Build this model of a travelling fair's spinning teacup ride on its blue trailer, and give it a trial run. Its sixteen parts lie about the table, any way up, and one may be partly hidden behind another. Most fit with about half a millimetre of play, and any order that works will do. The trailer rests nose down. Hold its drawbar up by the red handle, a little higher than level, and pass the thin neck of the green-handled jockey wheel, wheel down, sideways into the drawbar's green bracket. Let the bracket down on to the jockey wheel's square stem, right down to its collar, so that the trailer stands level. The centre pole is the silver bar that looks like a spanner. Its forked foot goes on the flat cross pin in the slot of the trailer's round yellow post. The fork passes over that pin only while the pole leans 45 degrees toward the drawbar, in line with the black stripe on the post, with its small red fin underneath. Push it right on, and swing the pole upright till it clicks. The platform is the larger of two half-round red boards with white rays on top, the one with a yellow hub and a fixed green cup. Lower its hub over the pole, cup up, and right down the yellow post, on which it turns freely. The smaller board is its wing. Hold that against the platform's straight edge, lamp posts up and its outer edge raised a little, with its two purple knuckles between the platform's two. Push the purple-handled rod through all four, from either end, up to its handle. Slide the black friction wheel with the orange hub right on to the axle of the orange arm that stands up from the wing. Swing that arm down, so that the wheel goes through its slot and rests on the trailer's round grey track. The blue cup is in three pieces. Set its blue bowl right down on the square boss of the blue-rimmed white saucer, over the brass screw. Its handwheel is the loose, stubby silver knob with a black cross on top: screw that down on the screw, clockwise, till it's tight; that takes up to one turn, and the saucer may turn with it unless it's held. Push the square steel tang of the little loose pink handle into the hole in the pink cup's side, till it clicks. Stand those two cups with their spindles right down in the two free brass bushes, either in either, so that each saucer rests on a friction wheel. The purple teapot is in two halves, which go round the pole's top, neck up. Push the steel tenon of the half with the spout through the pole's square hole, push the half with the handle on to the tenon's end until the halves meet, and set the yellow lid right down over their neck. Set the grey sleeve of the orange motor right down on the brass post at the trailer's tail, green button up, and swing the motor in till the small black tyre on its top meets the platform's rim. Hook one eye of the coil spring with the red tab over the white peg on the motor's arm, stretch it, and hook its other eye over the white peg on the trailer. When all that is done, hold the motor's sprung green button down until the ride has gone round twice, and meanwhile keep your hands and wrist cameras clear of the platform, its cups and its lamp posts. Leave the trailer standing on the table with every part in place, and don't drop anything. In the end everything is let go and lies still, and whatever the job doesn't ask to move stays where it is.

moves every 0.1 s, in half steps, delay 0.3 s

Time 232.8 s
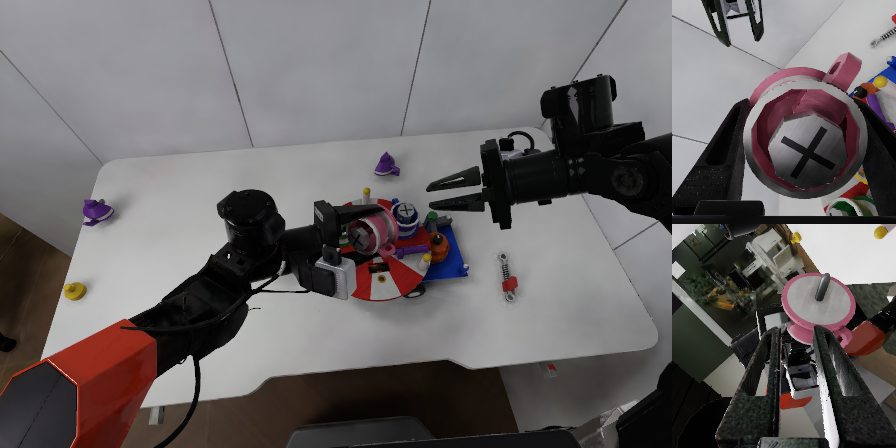C560 R535598320411544514531579448017 L517609310592517534507580440057

R633490517578522485500 L525554495441458519490
R627492499577522477500 L527560497439460519490
R625498484576524470500 L527568497437460521490
R613500467570524466500 L526570501439460523490
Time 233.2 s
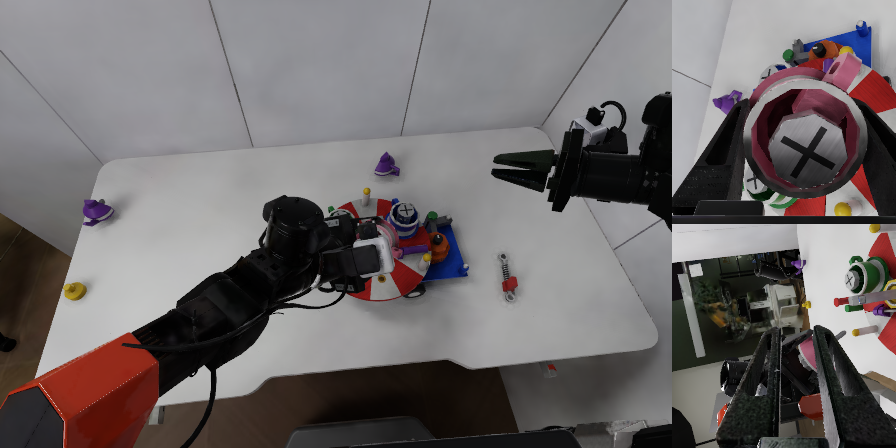C560 R560595330415529544531595495017 L518618310575545549524550417057

R606504456569524462500 L526572503439460523490
R591508444566524455500 L522576503449466520490
R584514439562528451500 L518582504458474519490
R564516433556526450500 L510576501470484515490
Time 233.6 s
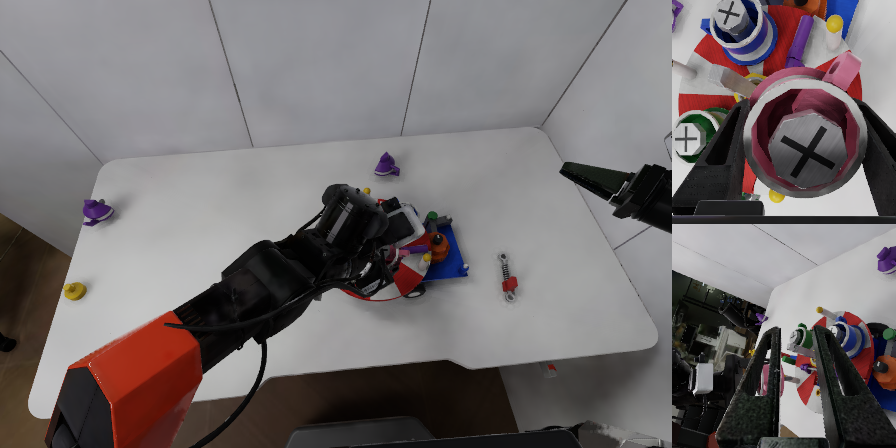C560 R582594327428516568552577537017 L521627310554572544547517414057

R552520430552526448500 L508560503483490510490
R535520440541524454500 L502536498491496507490
R524518448531520461500 L500514498
R512512465519512474500 L498504498
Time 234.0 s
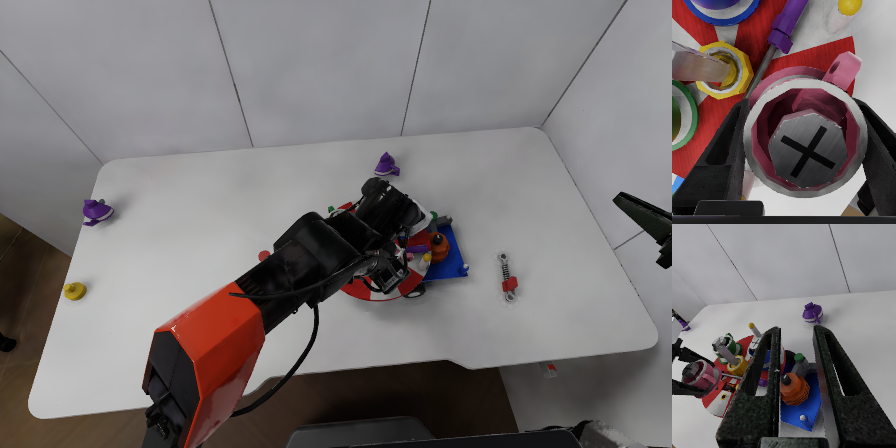C560 R597596315444506583579533551017 L524638311541585533561502421057

R508508479512510483500 L498502498
R503504490507504491500 L496504496
R501500494 L496504498
L498502498
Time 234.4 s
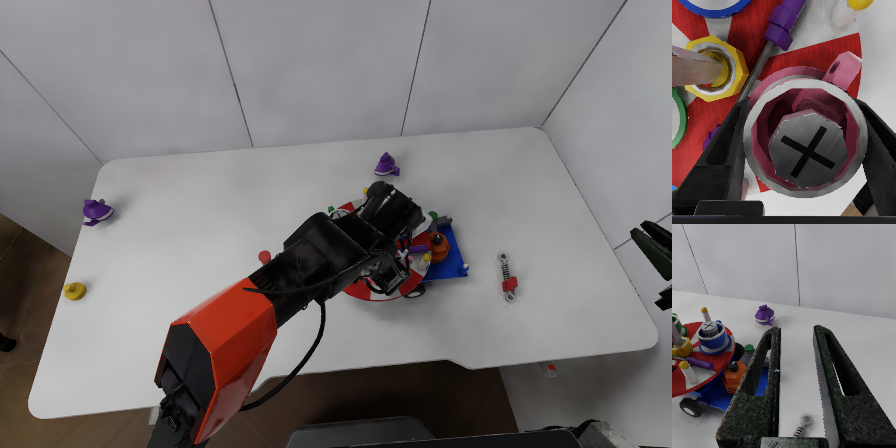C560 R601599307455501589589504545017 L524640311539587531562501421057

hold
hold
hold
hold
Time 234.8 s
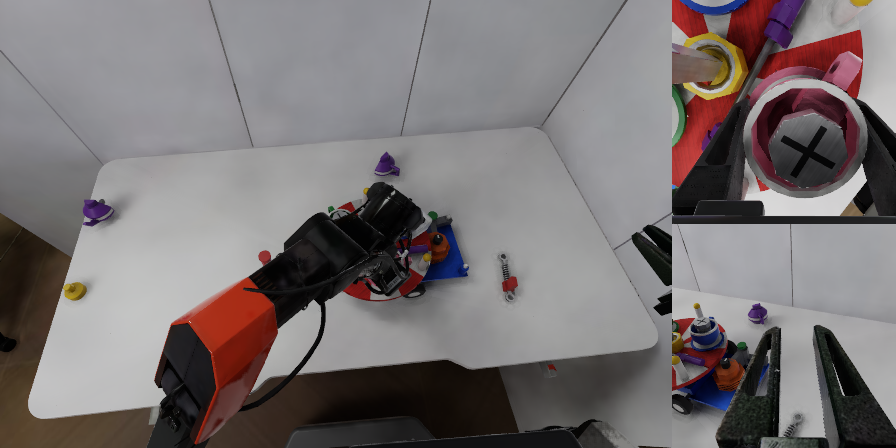C560 R602600306456501590590500544017 L524641311538587531562501421057

L500502498
L500504496498502498490
L499504494
L500500496
L500494500
L502492500
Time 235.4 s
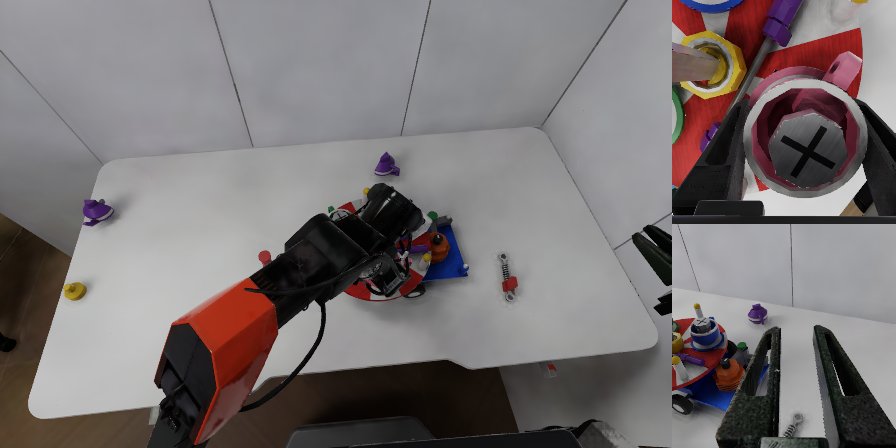C560 R602600306456500590590500544017 L524642310538587531561501421057

L502494500
L502494502
L502494502
hold
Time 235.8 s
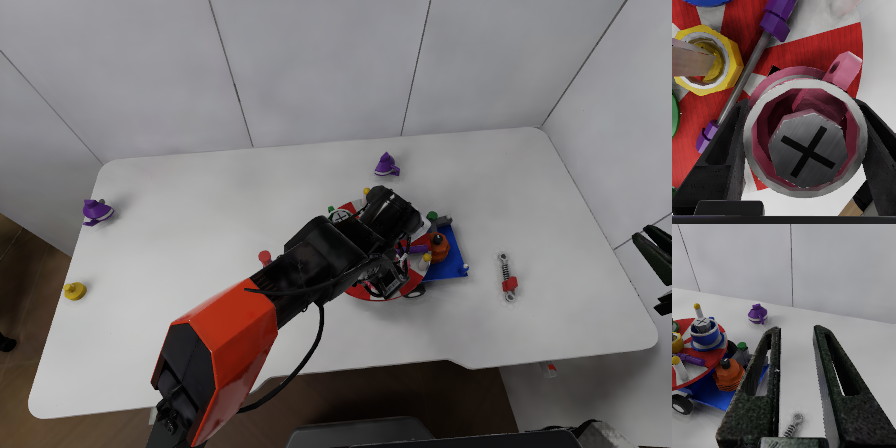C560 R602600306456500590590500544017 L524642310538587530561501421057

hold
hold
hold
hold
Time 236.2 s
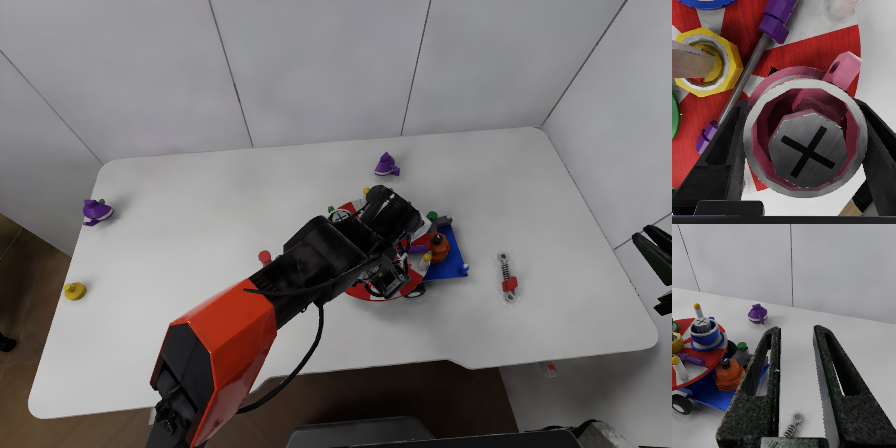C560 R602600306456500590590500544017 L524641310539587530561500421057

L502502500
L502504502502500500490
L500510502
L498514502
L498512500
L498512502
L498514502
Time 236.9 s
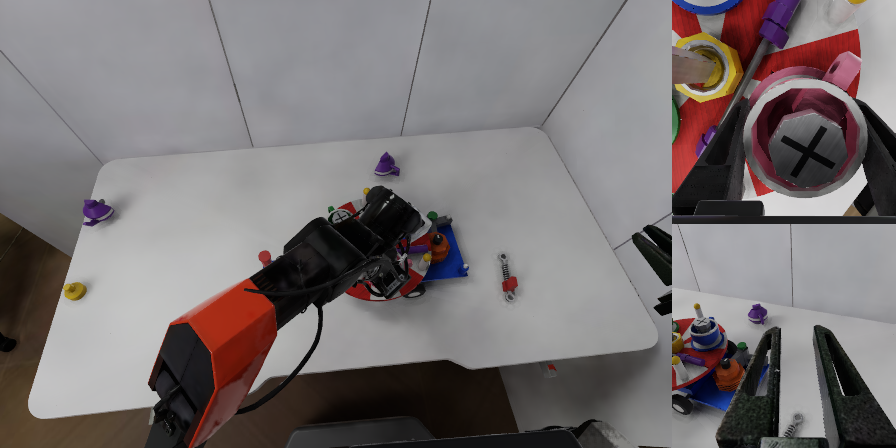C560 R602600306456500590590500544017 L524642310540586531561501421057

L498512502
L498512502
L498514502
L498512502
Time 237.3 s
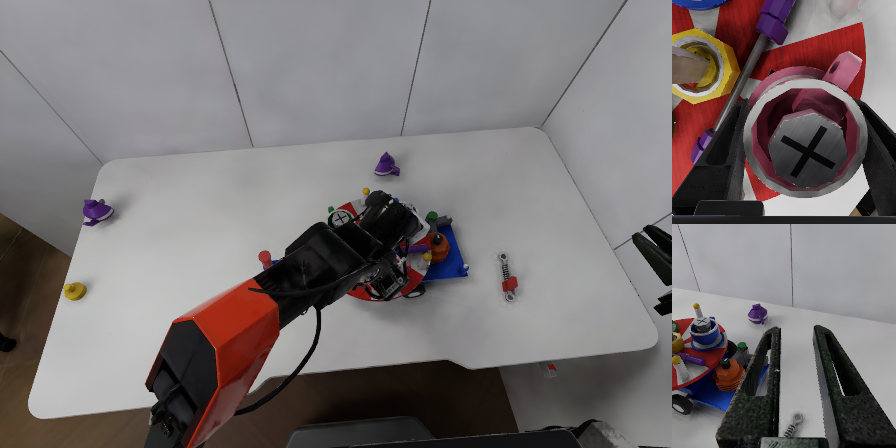C560 R602600306456500590590500544017 L524645310539587531561501421057

L498512502
L498514502
L498512502
L498506502
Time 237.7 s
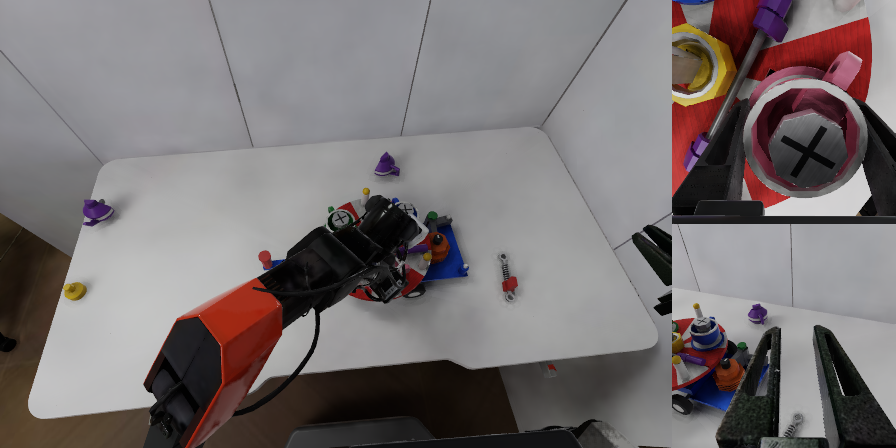C560 R602600306456500590590500544017 L524647310539587531561501421057

L498504502
L498504502
hold
L498504502
